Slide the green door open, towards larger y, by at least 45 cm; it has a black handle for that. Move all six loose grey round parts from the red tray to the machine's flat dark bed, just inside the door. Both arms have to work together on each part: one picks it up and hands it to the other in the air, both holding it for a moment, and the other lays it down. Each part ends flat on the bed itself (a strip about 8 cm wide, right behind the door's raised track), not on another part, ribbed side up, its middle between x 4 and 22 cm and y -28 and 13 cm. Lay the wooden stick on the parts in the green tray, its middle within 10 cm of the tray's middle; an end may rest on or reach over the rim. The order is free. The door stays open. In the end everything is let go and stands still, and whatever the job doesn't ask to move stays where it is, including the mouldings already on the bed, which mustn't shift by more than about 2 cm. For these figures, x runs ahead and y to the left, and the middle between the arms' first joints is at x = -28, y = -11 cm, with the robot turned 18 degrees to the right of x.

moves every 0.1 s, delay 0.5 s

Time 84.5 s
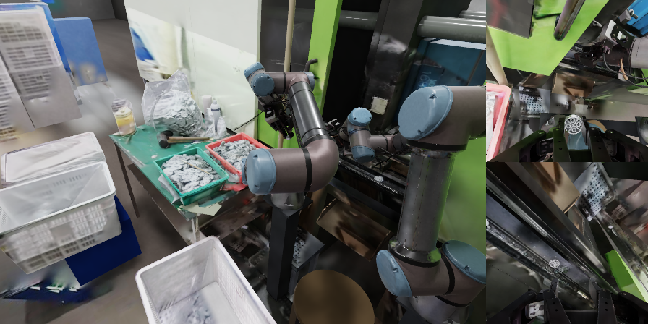C534 R614667520504582558400503503050 L553635498550586491560458432028

R409447447516457493500
R418450448515461493500
R436460456513469495500
R458473469509479496500
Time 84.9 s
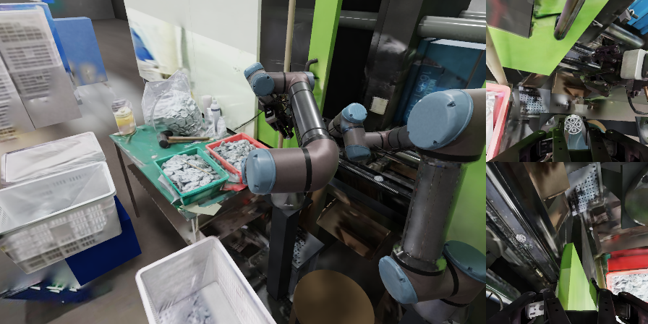C534 R587653512483576563408511462050 L553635498550586490560458432028

R475484481505488498500
R487491490503494499500
R494495495501497500500
R497497497
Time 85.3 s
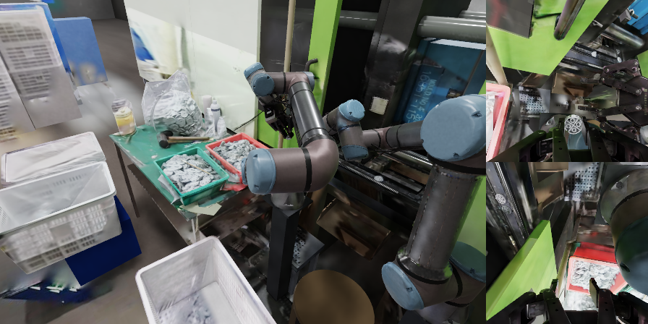C534 R566641501466570563427522436050 L553635498550586490560458432028

R499498498
hold
hold
hold
